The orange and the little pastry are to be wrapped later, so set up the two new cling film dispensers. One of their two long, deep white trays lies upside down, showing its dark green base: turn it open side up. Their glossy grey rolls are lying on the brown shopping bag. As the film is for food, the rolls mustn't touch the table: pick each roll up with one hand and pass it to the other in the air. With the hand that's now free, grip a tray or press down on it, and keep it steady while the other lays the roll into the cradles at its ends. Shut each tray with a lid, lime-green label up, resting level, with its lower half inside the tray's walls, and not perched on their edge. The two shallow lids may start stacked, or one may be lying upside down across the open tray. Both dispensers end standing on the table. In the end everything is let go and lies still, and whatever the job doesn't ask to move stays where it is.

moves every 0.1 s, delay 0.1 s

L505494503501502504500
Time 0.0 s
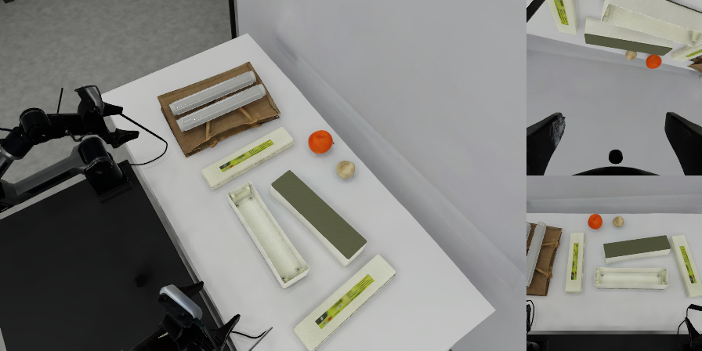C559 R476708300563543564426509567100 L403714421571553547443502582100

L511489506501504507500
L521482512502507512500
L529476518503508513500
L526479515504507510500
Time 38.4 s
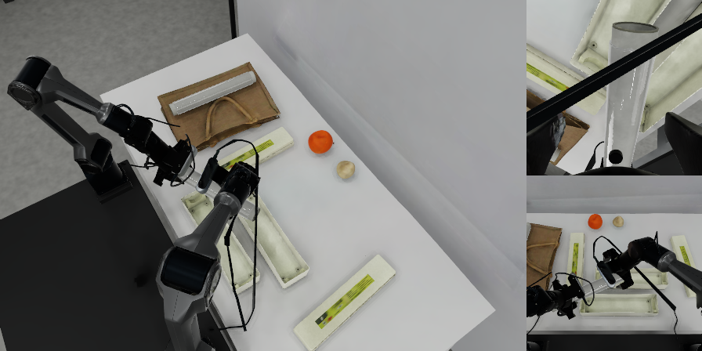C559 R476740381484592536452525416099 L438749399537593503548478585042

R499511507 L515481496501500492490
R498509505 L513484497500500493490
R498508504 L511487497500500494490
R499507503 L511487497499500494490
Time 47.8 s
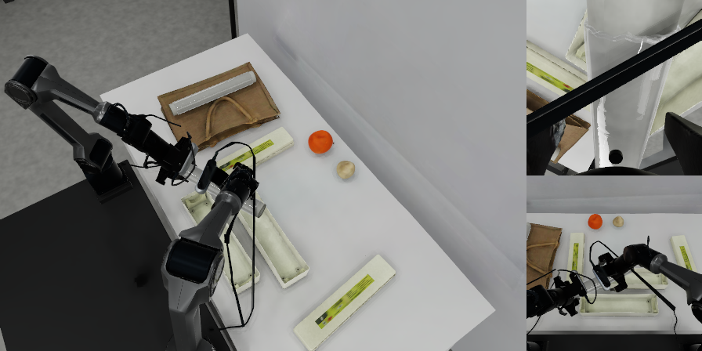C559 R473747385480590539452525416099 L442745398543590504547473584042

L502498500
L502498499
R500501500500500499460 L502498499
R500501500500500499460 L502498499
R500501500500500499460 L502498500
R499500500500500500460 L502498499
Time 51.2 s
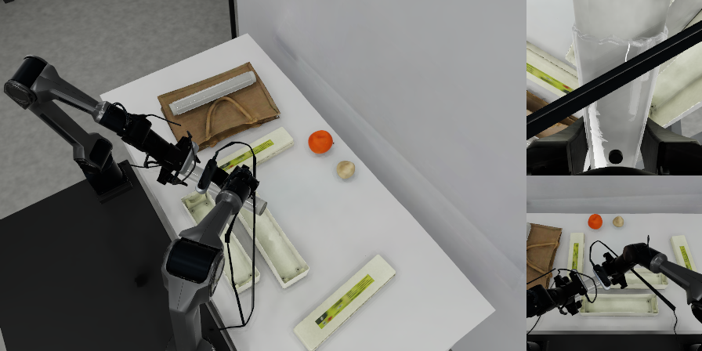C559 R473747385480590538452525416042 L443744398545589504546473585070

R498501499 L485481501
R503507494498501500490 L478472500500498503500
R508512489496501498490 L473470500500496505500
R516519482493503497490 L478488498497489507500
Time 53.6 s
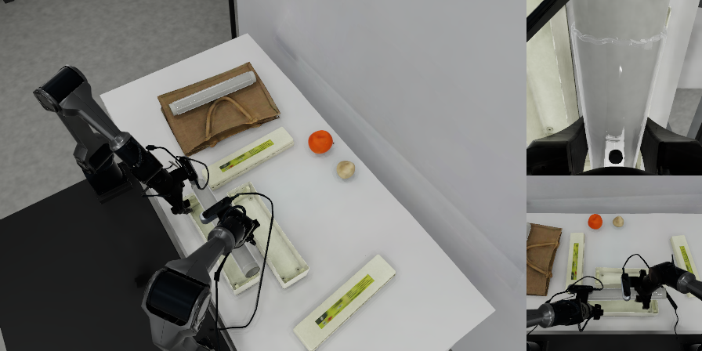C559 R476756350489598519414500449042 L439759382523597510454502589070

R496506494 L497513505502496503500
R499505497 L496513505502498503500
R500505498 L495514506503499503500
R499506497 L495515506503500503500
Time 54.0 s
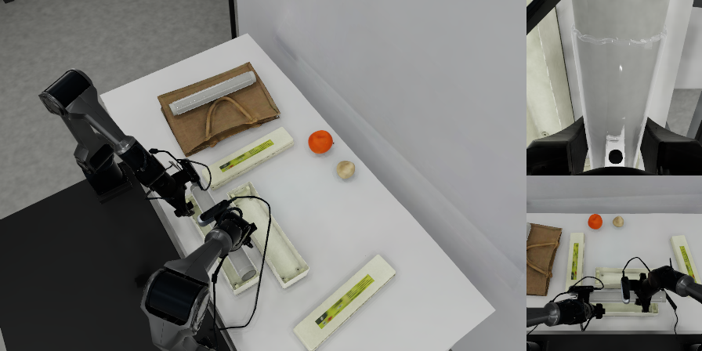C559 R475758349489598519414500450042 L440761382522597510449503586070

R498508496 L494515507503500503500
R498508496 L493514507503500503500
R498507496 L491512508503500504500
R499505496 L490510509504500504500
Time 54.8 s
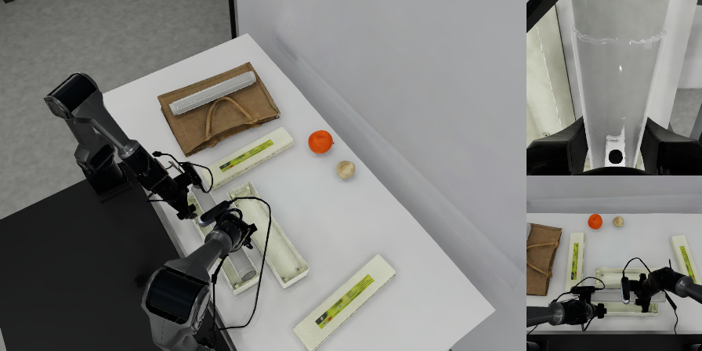C559 R475759349490597520413501450042 L441764381524597510449504586070

R499504496 L489508510504500504500
R499503497 L489508509504500505500
R499503497 L489508509504501505500
R499503497 L489508509504501505500
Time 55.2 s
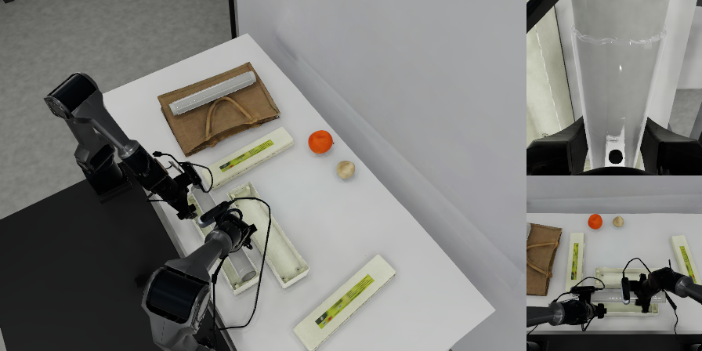C559 R475759349490598519413501450042 L441764381524597510448504586070

R499503497 L490507509503501504500
R499502497 L490507509503501504500
R499502497 L490507509504501504500
R499502498 L489507510504501505500
R499502498 L489507510504500505500
R499502498 L489507510504500505500
R499501498 L489507510504500504500
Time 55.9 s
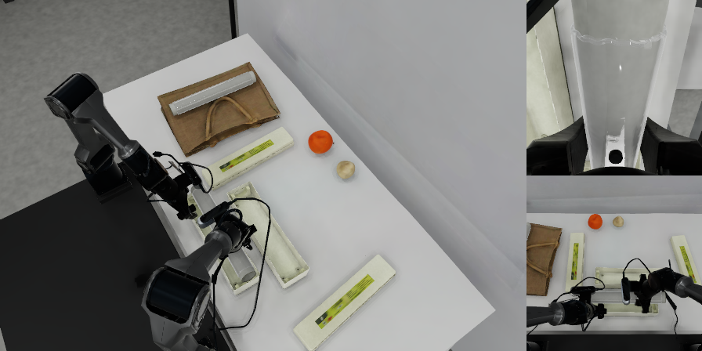C559 R475760349490598519413501450042 L441764381524597510449504586070

R499501498 L490507510504500504500
R499501498 L490507510504501504500
R500501498 L489507510504501505500
R500501498 L489507510504500505500
L489507510504500505500
L489507510504500504500
L490507510504501504500
L490507510504500504500
L489507510504500505500
L489507510504500505500
L489507510504501505500
L490507510504500504500
L490507510504501504500
L489507510504500504500
L489507510504500505500
L489507510504500505500
L489507510504501505500
L490507510504500504500
L490507510504501504500
L490507510504500504500
L489507510504500505500
L489507510504500505500
L489507510504500505500
L490507510504500504500
L490507510503500504500
L490507510503501504500
L489507510504501505500
L489507510504500505500
L489507510504500505500
L490507510504500504500
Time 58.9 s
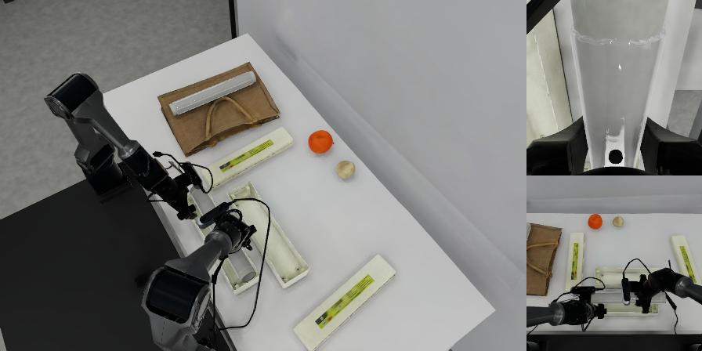C559 R475760348490598519414501449042 L441764381524597509449504586070

L490507510504500504500
L490507510504500504500
L489507510504500505500
L489507510504500505500
L489507510504500505500
L490507510504500504500
L490507510503500504500
L490507510504500504500
L489507510504500505500
L489507510504500505500
L489507510504500505500
L490507510504500504500
L490507510504500504500
L490507510504500504500
L489507510504500505500
L489507510504500505500
L489507510504501505500
L490507510504501504500
L490507510504501504500
L490507510504500504500
L489507510504500505500
L489507510504500505500
L487513515505500506470
L486518519506500507470
L485520520507500508483
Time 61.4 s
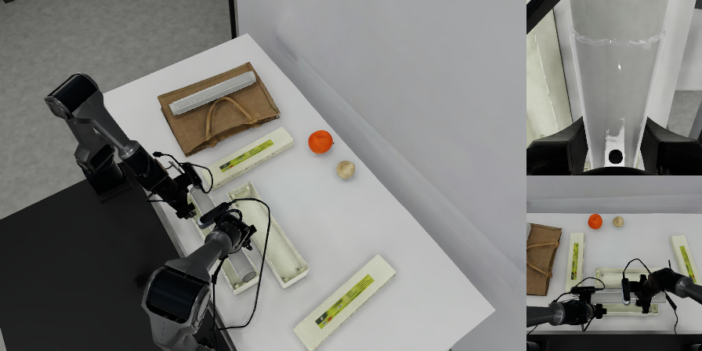C559 R475760348490598519414501449042 L441765381523597510449503586050

L486519517506500507500
L488518514505500505500
L489514512504500504500
L490513512504500504500
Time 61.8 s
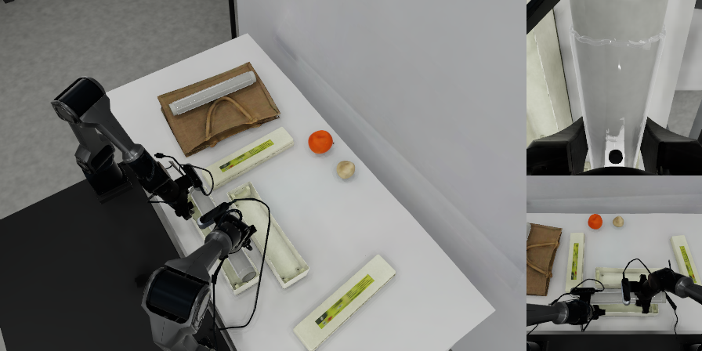C559 R475760348490598519414501449042 L440769383521597512449500586041

L490512512504500505500
L488513512504500505500
L487514512504500505500
L486515512504500504500
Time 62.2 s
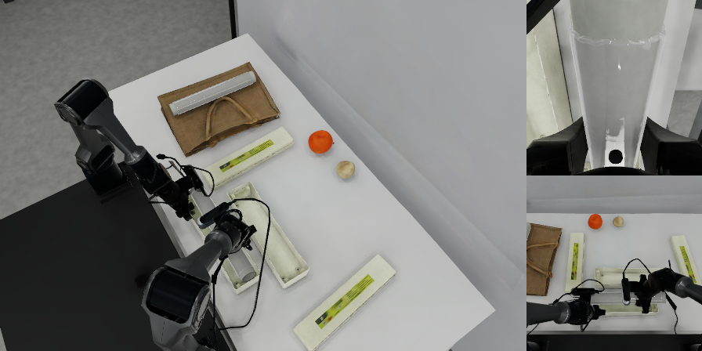C559 R475760348490598519414501449042 L440770383521597512449500586041

L485515513504500505500
L486513513504500505500
L486511513504500505500
L487509512504500505500
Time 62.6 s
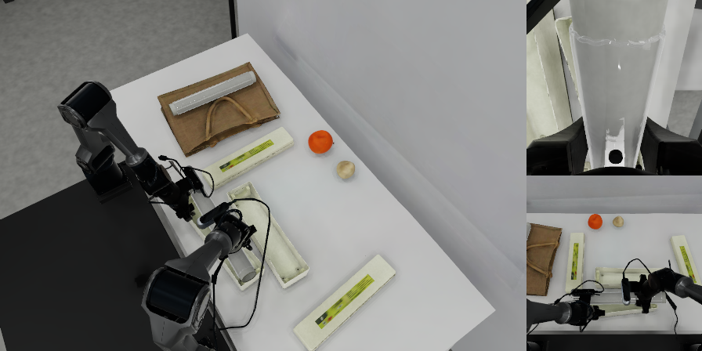C559 R475760348490598519414501449042 L440772383521597512449500586041

L487508512504500505500
L487507512504500505500
L487507512504500505500
L487507512504500505500
L487507512504500505500
L487507513504500505500
L487507513504500505500
L487507512504500505500
L487507512504500505500
L487507512504500505500
L487504512504500505500
R499499500 L487500512504500505500
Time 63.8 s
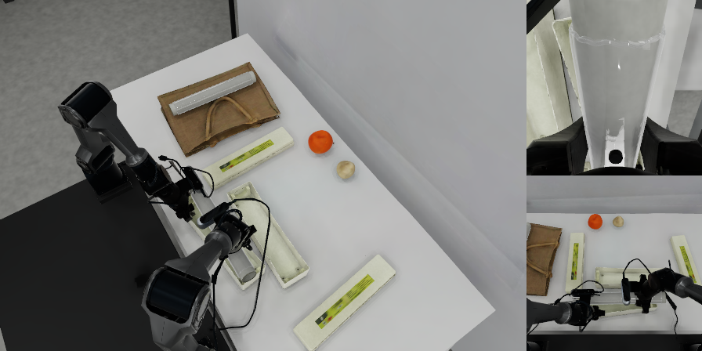C559 R475760348490598519414501449042 L440772383521597512449500586041

R500498501 L488494512504500504500
R500497500 L489490512504500504500
R500497501 L489493513504499504500
R501498503500499500490 L487497510504497505500
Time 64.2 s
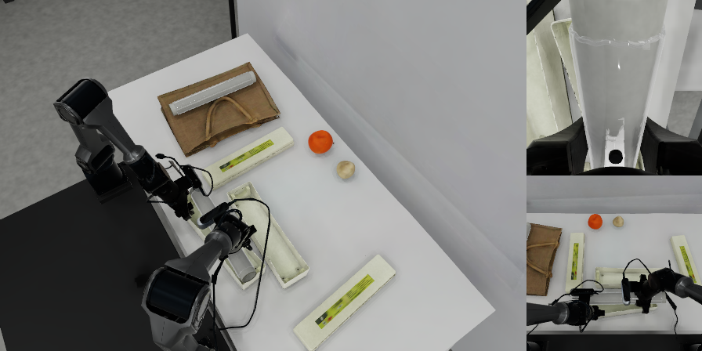C559 R475760348490598518414500449042 L439770383521597512450501586041

R502499504501498500490 L486499507504494504500
R503500507501496500490 L485499505504492504500
R503501508501494500490 L485499504504491503500
R503501509501493500490 L486499504504491503500
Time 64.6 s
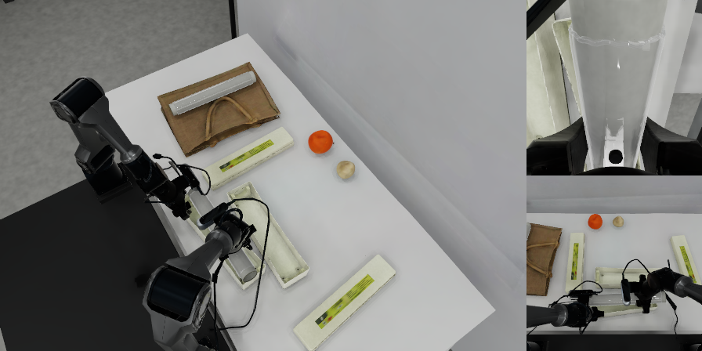C559 R475760348489598517416500446042 L437769383519597513446499584041

R502500508501495500490 L488500505503493503500
R503500508502495500490 L489500506503493503500
R504501509502494501490 L488500505503493503500
R503500508502496501490 L489500506504495503500
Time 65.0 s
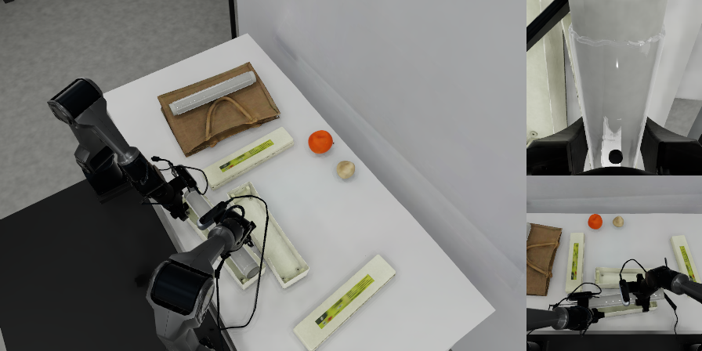C559 R475761350488598516420501439042 L436768382518597515440499580041

R503499506 L491500507504496503500
R502498504 L492501509504498503500
R502498504 L493501509503498503500
R502498504 L493501509503499503500
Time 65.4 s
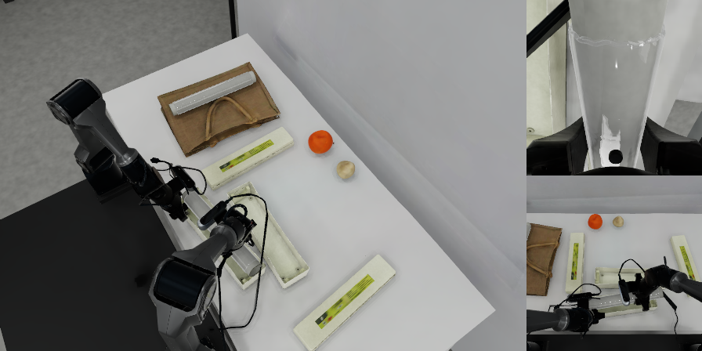C559 R475762351487598517423501437042 L435768381518597515438499578041

R502498504 L493501509503499503500
R502497504 L493501510504499503500
R502497504 L493502510504499503500
R502498503 L493502510504499503500
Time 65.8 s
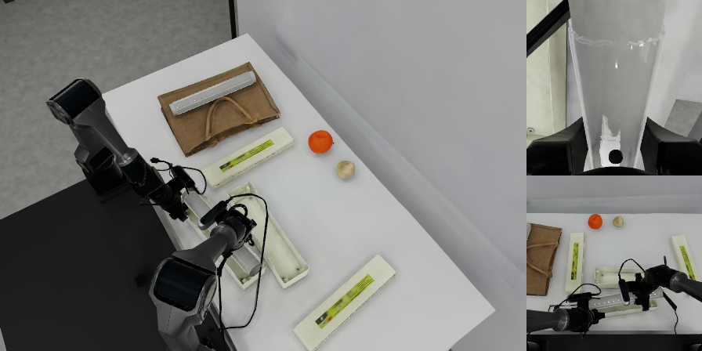C559 R475762351487598517423501437042 L435768381518597515437499578041

R502498502 L493502510504499503500
R501498502 L493502509503499504500
R501498502 L492502509503499504500
R501498502 L493502510504500503500
R501498502 L493502510504500503500
R501498502 L493502511504500503500
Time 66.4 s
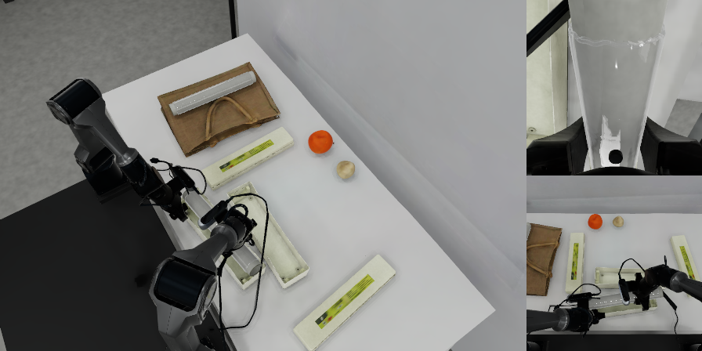C559 R476762351487598517422501437042 L435768381517597515437499578041

R501499502 L493502510504500503500
L493502510504500503500
L493502510504500503500
L493502510504500503500
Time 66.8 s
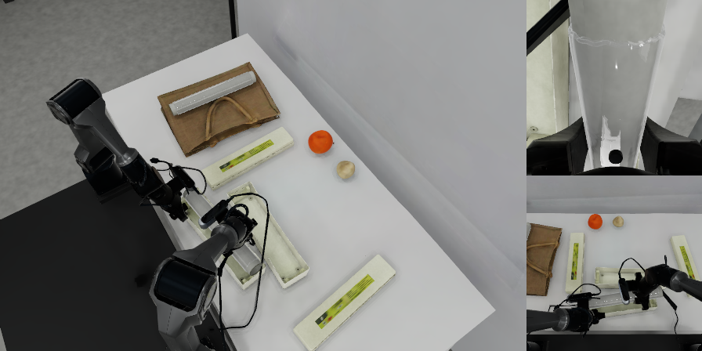C559 R476762351487598518422501438042 L435768381517597515437499578041

L493502510504500503500
L493502510504500503500
L494502508503500503500
L495502506
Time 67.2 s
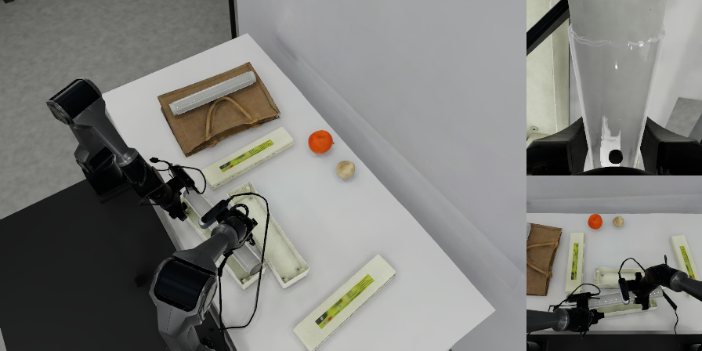C559 R476761352487598518422501438042 L434768382516597517437497577041

L496502505
L496502504
L496502504
L496506504
L495509504
L495509504
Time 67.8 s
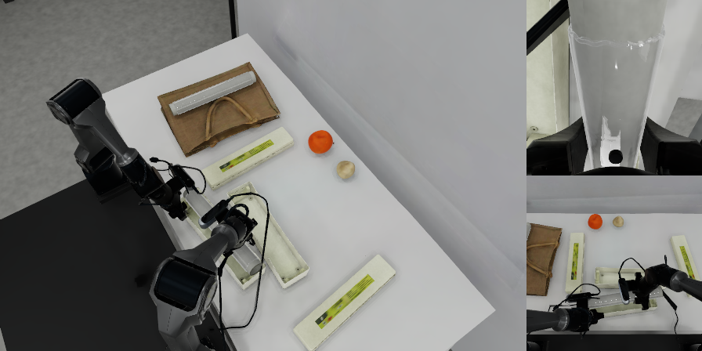C559 R476762352487598518422501438042 L434768382516597518437496578041

L495511504
L496511503
L496510503
L495511503
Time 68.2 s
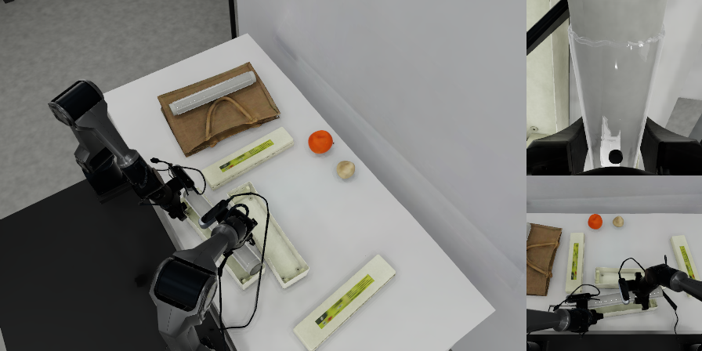C559 R476762352487598518422501438042 L434769383516597518437496578041

L493513503
L492515504
L492516504
L492515504
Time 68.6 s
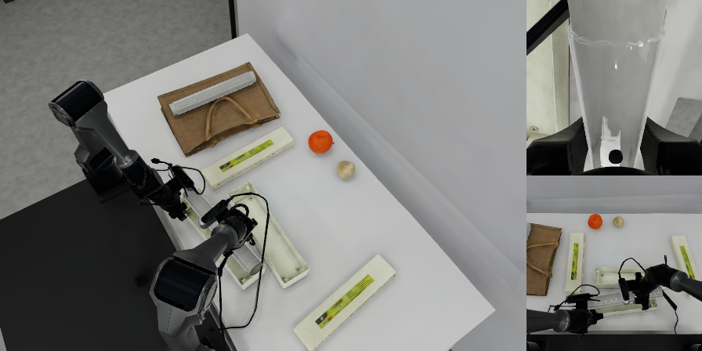C559 R476762352487598518422501438042 L434770383517597518437496578040

L492515504500500503500
L492514504500500504500
L492515504500500504500
L492514504500500504500
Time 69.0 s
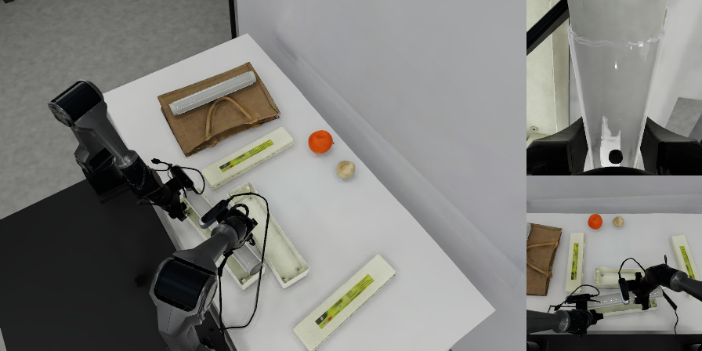C559 R476762352487598518422501438042 L434770383518597518437497578040

L492514504500500504500
L492514504500500504500
L492515504500500504500
L492515504500500504500
L492514504500500504500
L492514504500499504500
L492515504500499504500
L492515504500500504500
R498507503501498501490 L492514504500500504500
R496514506502497502490 L492514504500499504500
R495518507502498502490 L492514504500500504500
R497518506501499500490 L492515504500500504500
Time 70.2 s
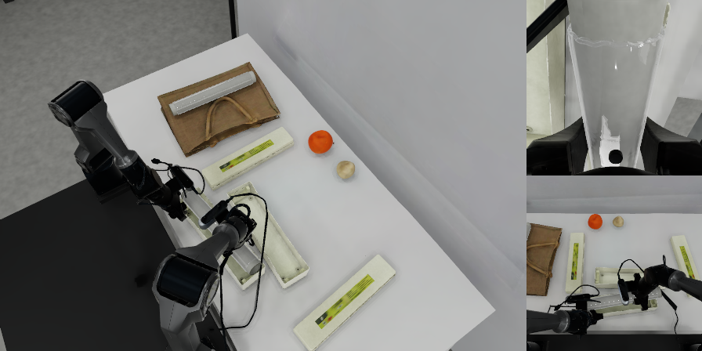C559 R475764352484597518423499436042 L434770383518597518437497578040

R497518504 L492515504500500504500
R496519503 L492514504500499504500
R496517502 L492514504500499504500
R495515502 L492514504500500504500
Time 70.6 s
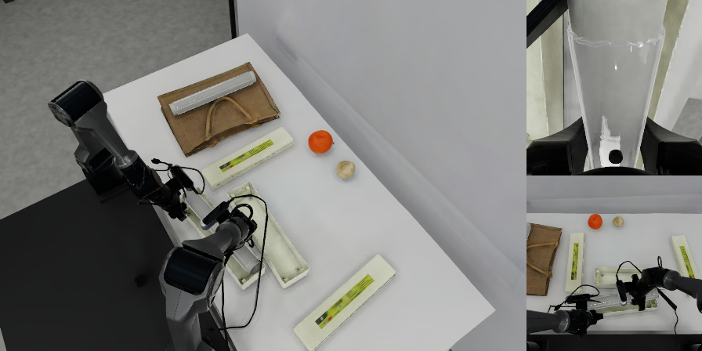C559 R475769354484597518423499436042 L434770383518597518437497578040

R496513502 L492515504500500504500
R495512502502500500490 L492515504500500504500
R496513500503499502490 L492514504500499504500
R496514500504499503490 L492514504500499504500
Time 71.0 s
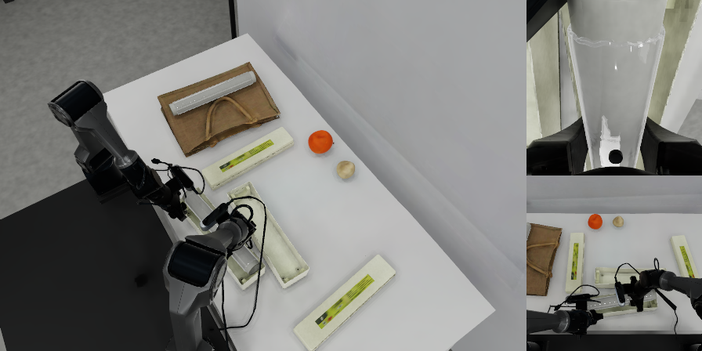C559 R474773355484597519423500436042 L434770383518597518437497578040

R496510500503499502490 L492514504500500504500
R496510500503499502490 L492514504500500504500
R496509500502499502490 L492514504500500504500
R496510500503499502490 L492515504500500504500
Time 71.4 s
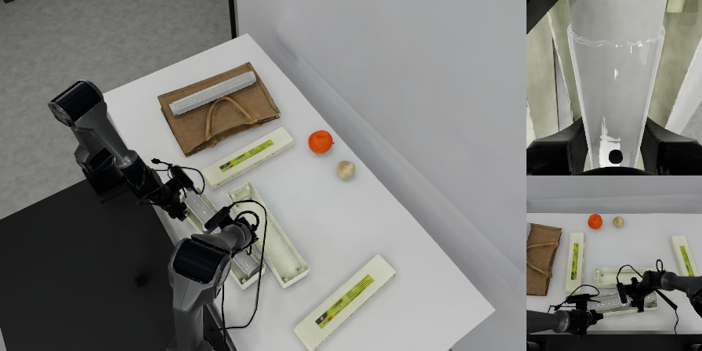C559 R474776355481595523423500436042 L434770383518597518437497578040

R496510499503499503490 L492515504500500504500
R496510499504499503490 L492514504500500504500
R498507498503499502490 L491514504500500505500
R499504497502499501490 L491514504501500505500
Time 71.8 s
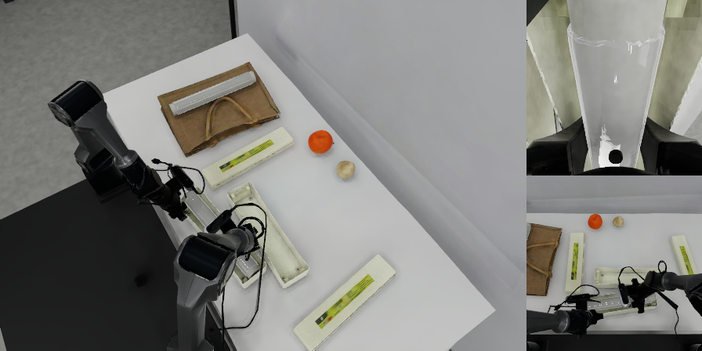C559 R474779355478594526423499437042 L434770383519597518437498578040

R499501498 L491515504501500505500
R498501498 L491514504501500505500
R498501498 L491514504501500505500
R498501498 L491514504501500504500
